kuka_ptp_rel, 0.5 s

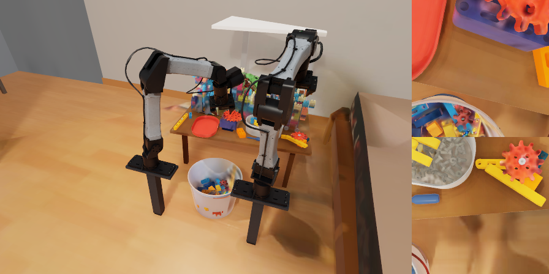R joints -12 77 98 -83 -5 -11, 279 -273 603, 47 0 -88, 0 -100 0, 98. L joints -44 96 80 -57 -17 -63, 298 8 447, 40 1 -91, 34 -93 14, 62. Camera -661 -246 998, 77 27 -57, 33 -94 0

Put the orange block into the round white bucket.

L: PTP_REL {A1 -4.38, A2 11.89, A3 6.06, A4 4.18, A5 -1.06, A6 -10.13}
L: GRIP(50.2)
